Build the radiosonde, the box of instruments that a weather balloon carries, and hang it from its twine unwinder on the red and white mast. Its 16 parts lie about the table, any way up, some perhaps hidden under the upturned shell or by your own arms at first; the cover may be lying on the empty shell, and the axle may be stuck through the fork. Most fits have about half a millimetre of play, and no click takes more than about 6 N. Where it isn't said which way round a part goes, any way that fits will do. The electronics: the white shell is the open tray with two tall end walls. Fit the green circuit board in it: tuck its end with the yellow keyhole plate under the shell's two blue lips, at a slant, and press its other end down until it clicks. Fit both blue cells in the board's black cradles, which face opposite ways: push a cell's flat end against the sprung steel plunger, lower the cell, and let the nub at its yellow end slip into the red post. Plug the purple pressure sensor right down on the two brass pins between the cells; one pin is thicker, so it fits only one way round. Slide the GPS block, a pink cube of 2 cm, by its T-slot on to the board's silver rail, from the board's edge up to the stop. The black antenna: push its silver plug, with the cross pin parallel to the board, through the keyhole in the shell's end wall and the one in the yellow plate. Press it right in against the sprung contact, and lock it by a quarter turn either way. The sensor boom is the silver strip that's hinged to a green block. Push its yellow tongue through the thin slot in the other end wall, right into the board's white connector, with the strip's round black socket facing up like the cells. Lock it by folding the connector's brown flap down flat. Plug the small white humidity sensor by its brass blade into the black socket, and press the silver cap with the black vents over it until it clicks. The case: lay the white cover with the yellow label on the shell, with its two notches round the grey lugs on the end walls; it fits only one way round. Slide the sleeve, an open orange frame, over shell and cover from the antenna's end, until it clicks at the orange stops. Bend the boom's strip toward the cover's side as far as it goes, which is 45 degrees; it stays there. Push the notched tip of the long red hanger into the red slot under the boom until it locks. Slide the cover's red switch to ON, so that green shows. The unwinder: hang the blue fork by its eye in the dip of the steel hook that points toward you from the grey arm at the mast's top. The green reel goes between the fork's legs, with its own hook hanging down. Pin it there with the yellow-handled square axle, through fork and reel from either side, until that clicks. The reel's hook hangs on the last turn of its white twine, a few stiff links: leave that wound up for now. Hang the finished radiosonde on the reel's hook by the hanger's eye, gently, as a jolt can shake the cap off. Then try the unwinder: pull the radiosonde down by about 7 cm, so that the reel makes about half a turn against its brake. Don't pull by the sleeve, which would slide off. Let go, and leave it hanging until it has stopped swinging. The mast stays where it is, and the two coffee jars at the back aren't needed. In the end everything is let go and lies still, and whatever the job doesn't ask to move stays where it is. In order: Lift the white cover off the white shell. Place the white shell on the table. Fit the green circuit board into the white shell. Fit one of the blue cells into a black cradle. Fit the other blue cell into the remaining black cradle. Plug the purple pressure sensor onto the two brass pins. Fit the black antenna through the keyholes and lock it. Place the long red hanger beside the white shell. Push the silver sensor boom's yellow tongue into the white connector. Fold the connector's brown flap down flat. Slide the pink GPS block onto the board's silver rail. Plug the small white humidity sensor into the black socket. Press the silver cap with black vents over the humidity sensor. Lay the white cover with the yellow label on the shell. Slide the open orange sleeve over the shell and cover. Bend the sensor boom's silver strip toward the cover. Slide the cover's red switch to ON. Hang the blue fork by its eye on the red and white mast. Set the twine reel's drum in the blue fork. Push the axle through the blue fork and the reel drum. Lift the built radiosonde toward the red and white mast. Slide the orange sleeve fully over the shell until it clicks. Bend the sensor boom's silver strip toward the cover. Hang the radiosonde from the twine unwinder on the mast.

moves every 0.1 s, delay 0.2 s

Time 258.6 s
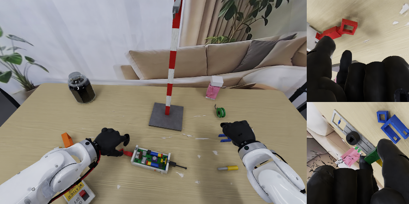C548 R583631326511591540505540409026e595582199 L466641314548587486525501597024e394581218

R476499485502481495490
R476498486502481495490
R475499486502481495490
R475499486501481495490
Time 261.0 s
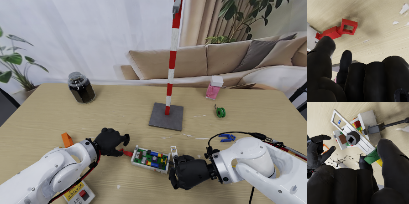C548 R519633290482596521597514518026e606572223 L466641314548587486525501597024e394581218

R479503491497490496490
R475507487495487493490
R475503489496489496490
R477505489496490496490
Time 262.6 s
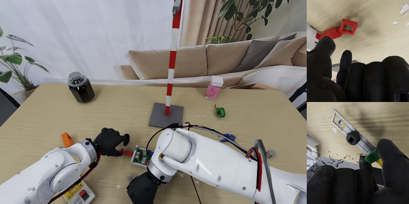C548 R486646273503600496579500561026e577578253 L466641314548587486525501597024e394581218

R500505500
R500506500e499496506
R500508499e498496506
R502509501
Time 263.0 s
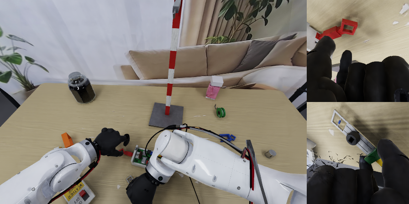C548 R485649273504600495579500561026e575578254 L466641314548587486525501597024e394581218

R501506501
R500502501
hold
hold
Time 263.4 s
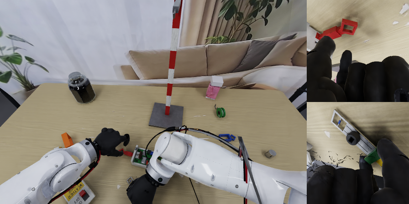C548 R486651273504600495579500562026e575577255 L466641314548587486525501597024e394580218

hold
R500499502500500499519 L496500494500502500511
R499498503500500499519 L492499489500505499511
R498485503500500500515 L490500487500506499506
R499472503 L491500488500505500500
R508469511499507502500 L494500487499505500500
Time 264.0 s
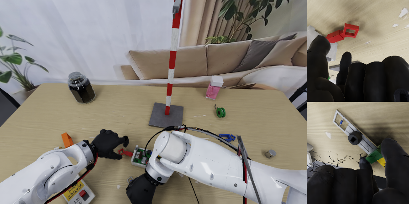C548 R485650273505600495579499562035e575577255 L464641312548586484530501596033e392579217

R517473518499514503500 L495499487500506499500
R525482521498518503500e533494485 L496499487500506499500
R525485518497519504500e531493483 L497500487500506500500
R527488518498519503500 L499499487500506500500
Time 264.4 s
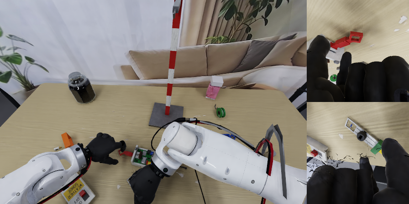C548 R489639278501600493586503551036e582575253 L462640306547586480537501593033e389575215

R526487516498519503500 L499499486500506500500
R526487514497519504500 L501500486499506500500
R526487514497520504500e526492478 L502501486499506500500
R527488513498520503500e526488479 L504500486500506499500
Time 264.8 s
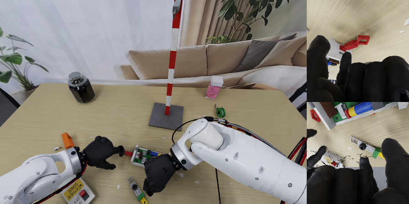C548 R499634285494599489596509526036e593574245 L461640301546586476545501589033e386573214

R528488512498519502500 L504500486500506499500
R526488510497518503500 L505500486500506500500
R526487510498519504500 L506500486500506500500
R526487509498519503500 L509500486500506500500
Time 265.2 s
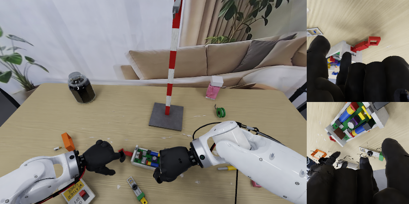C548 R510629291486598488599514497036e602570235 L462640296544585472552501585033e385571214

R527488507497519503500e521480480 L509500486500506500500
R526487506497519503500e521477482 L510500486500506499500
R528490504497518502500 L511500486499506499500
R525488503498518503500 L512500486499506500500
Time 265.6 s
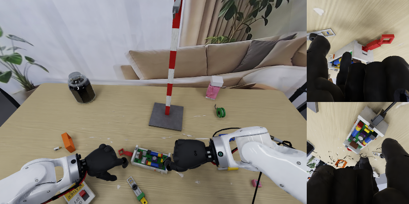C548 R520623295477597490593519469036e610565226 L466639291542585469559501581033e384571214

R526488503498519503500 L513499487500506500500
R526488501497518503500 L515499488500506499500
R526489500497518502500 L515499488500506499500
R526488500497518502500 L515499489500505499500
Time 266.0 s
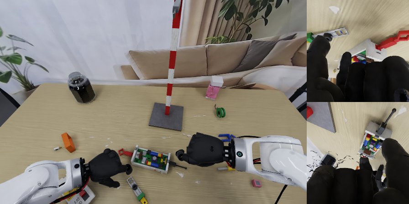C548 R530618297469595494580522444036e616556218 L470639286540585465565501576033e385571214

R524488498497518503500 L515499490500505499500
R525488497497518503500 L515499490500505499500
R525489495497518502500 L516498490500505500500
R522489495497516502500 L515499491500504500500
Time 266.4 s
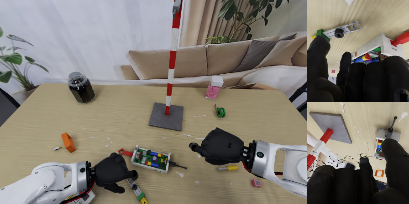C548 R541613298464593499560523423036e621543213 L475639281538584462571501571033e386572214

R517491494497513502500 L514498493501504499500
R514493495498511502500 L510499494500503499500
R507497495499505501500 L507499497
R505498495499504500500 L506500498
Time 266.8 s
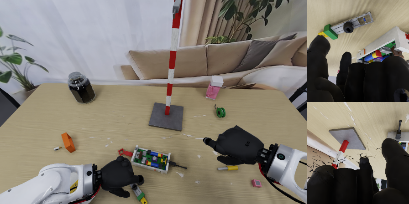C548 R550608298461592505540522411036e623528213 L480639278536584460574500567033e387574215

R506497496499506501500 L506499497500501500500
R506496496499505501500 L506499497
R505497496499504501500 L505499498501502500500
R505497496499504501500 L505500499
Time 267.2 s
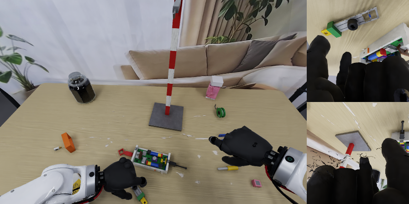C548 R553607297460591507532521408036e623522213 L482639276536584459575501566033e388575215

R505497496499504501500 L505499498
R506496497499505501500 L505500498
R503497499 L504500499
L503500499
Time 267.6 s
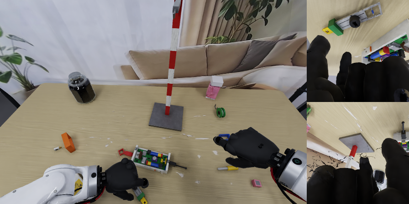C548 R555606296459591509525520405036e623517214 L484639276535584459576500565033e389575215

hold
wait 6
L500510499500501500500
L500517499
L499518498
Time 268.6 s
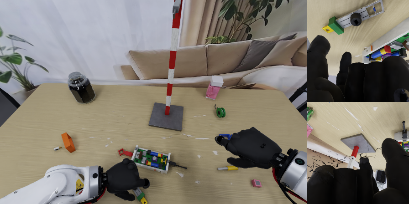C548 R556605295459591509524520405036e623516214 L485639276535584459576500564033e389576215

L499514499499501500500
L499511499
L500509500
L500508500
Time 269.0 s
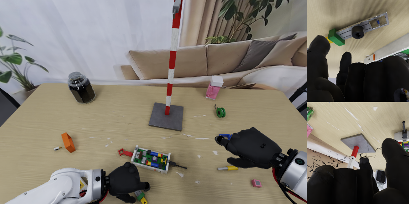C548 R556605295459591509524520405036e623516214 L485645275534584458577500564033e391578216

L500507500
L500507500
L500507499
L500505499
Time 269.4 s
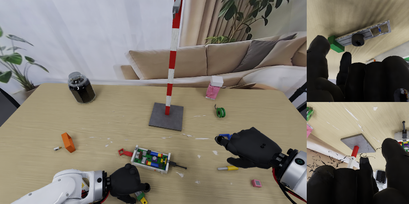C548 R556605295459591509524520405036e623516214 L485649275534584458577500563033e392579216

L500502500
hold
hold
hold
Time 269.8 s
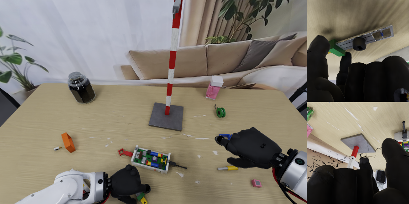C548 R556605295459591509524520405036e623516214 L485650274534584458577500563033e393580216

L500501500
L500502500
L501503499
L501503499
L501502500
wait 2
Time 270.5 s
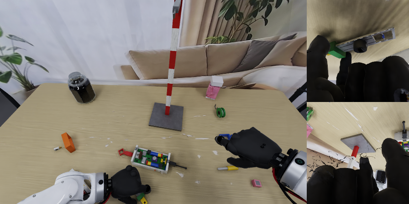C548 R556605295459591509524520405036e623516214 L485651274534584458577500563033e393580216

hold
L501500499500500500493
L502500497500500500493
L502500497500501500469
L501500497500501500471
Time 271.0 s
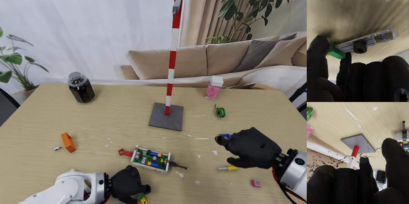C548 R556605295459591509524520405036e623516214 L485651274534584458577500563032e393580216

L501500498500500500479
L500500499500500500479
L500500499500500500479
hold
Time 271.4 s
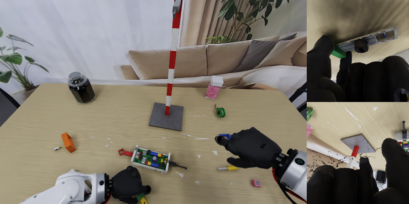C548 R556605295459591509524520405036e623516214 L486651273534584458578500563026e393580216

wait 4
R486505502498502501540 L500488500
R472510504496505501540 L500476500
R471507504497505503530 L500475502
R473505504497505503513 L497475509500497500490
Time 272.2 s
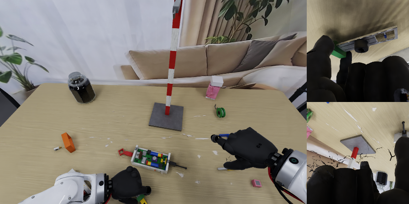C548 R553607296460591508522518404065e623521213 L486649273534584457578501563026e392579215

R473508505496506502506 L494471514500494501490
R469506506497506503500 L493468517501493501490
R470506505497505503500 L491473522501490501490
R470508504496505503500 L489478528501488501490
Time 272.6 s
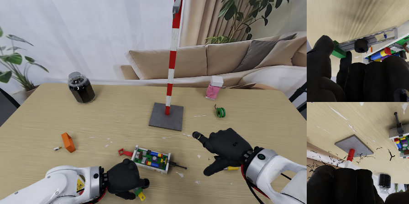C548 R543610297459591506515513402085e622540212 L485639276535584459575501566026e389576215

R471509505496506502500 L487480530501487501490
R482506503498503501500 L492487518501492500490
R480506503497503502500 L491493520501491500490
R475510505496506501500 L488496527500487501490
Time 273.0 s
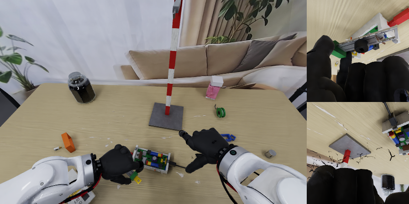C548 R531613299456590505506509401085e614560215 L480629286540585466563502578026e387573215

R471509504496505502500 L487496529501487501490
R471509503496505503500 L488502529501487501490
R472510505496506502500 L487509531501486501490
R471510504496505502500 L488511530501487501490
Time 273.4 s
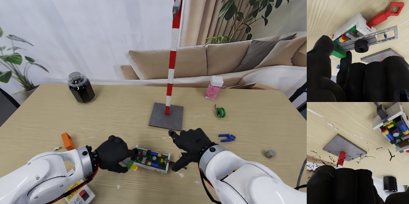C548 R521616301455589504499504400085e606572219 L476628296544586473550502587025e387574215

R473510504496505502500 L488516528501488501490
R474510504496505501500 L489520526500489501490
R476509503496504501500 L490520522500490500490
R481507503497503501500 L493516518501492500490
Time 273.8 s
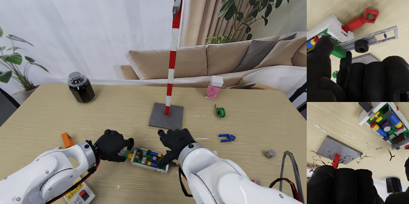C548 R511620303453588503491498400085e596581224 L471634307546587482533502594025e391578216

R484506503498503501500 L496514510500495500490
R485506502498503501500 L499512504
R487506501498503501500e481511501 L500510502
R490505501498502500500e483510499 L500508502
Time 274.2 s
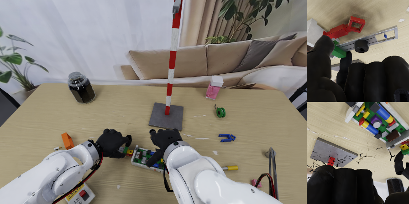C548 R503622304452587502487495401085e588586228 L468640313547587487525501597025e395581217

R492505500498502500500 L500506502
R493504501 L500506501
R493504501498502500500 L501505501
R493504501 L501505501
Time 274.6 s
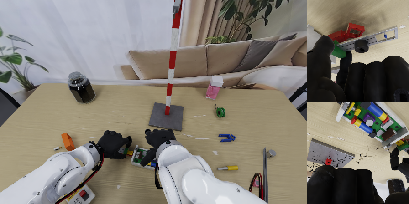C548 R499624305451587502484493402085e582589228 L468644313547587487524502597025e396582217

R493503501499501501500e488506497 L501505502
R496503500e491505495 L500503501
R499503499
R501502499
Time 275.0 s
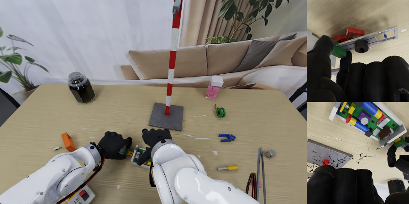C548 R496624305450587501483491402085e579590229 L468646313547587487524502597025e397583217

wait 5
R513508497501502499500
R526515494502503499500
R529517492502503500500
R528517492502502500500
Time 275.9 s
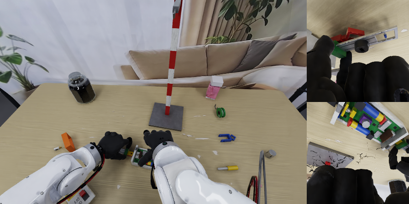C548 R499627304451587502481492402085e580590226 L468646313547587487524502597025e397583217

R530517492503502500500
R529517492503502499500e513496472
R528518492502503499500e511496472
R527518492502503500500
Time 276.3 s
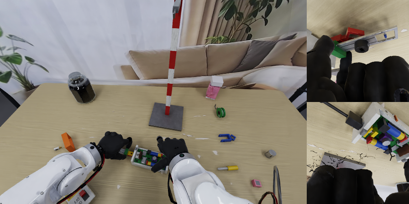C548 R511633302451587507478496403085e588588216 L468646313547587487524501597025e397583217

R527517493502502499500
R518512495
R507513498
R500515500501501500500
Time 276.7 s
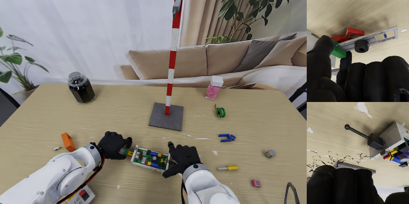C548 R520639299451587512475499403085e591586208 L468646313547587487524501597025e397583217

R499516499
R498512498
R497509500500500500488
R496508500500500501488
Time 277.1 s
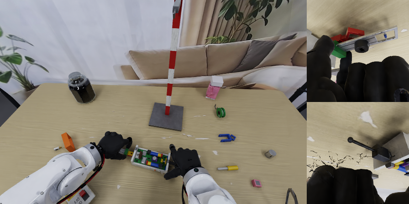C548 R521645299452587513473500404085e590587206 L468646313547587487524501597025e397583217

R495507500500499500495
R497504501
R495500501
R494497501
